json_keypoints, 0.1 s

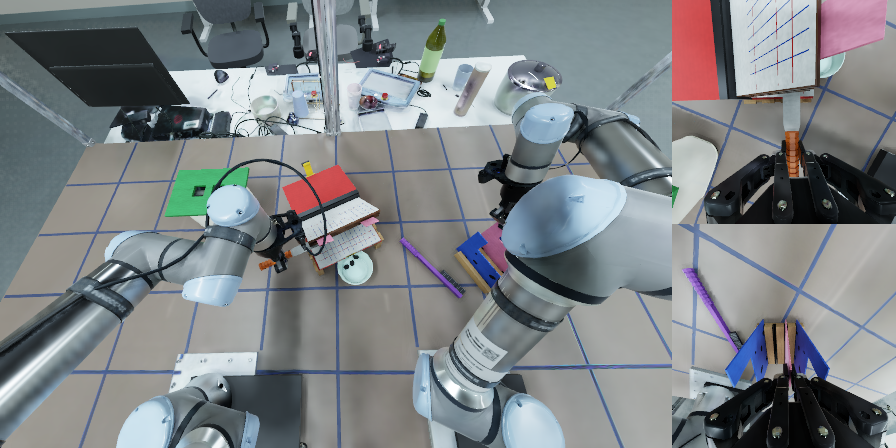R 450 -498 178, -35 -18 -92, 46 -89 0, 7. L 376 148 173, 1 -2 -100, -91 -41 0, 21. Camera 181 -34 810, 42 3 -91, -2 -100 -5
{"right": {"points": [492.4, -476.8, 288.7, 444.3, -486.4, 178.4, 456.5, -510.3, 178.4]}, "left": {"points": [375.1, 150.0, 293.0, 357.6, 139.7, 173.0, 394.5, 156.5, 173.1]}}

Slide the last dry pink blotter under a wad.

{"right": {"points": [492.9, -476.7, 288.9, 446.1, -489.4, 178.7, 455.3, -507.5, 178.7]}, "left": {"points": [375.0, 150.0, 293.2, 366.9, 144.0, 173.2, 385.1, 152.3, 173.2]}}
